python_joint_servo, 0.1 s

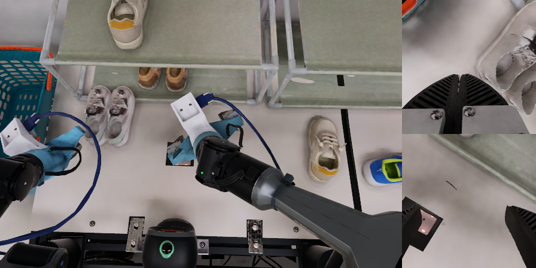R joints 54 97 -58 -33 38 46, 286 -20 222, 49 12 -87, 51 -85 17, 96. L joints -8 64 -27 8 35 -58, 231 284 203, 40 4 -92, 68 -69 26, 0. Camera 88 -18 846, 29 0 -96, 3 -100 0
right.servo_j([0.945, 1.693, -1.019, -0.571, 0.656, 0.800])
right.gripper.move(0.096)
left.servo_j([-0.133, 1.121, -0.472, 0.144, 0.606, -1.019])
left.gripper.move(0.000)

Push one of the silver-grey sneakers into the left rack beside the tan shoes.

right.servo_j([0.873, 1.574, -0.935, -0.491, 0.716, 0.730])
left.servo_j([-0.208, 1.074, -0.438, 0.216, 0.626, -0.937])
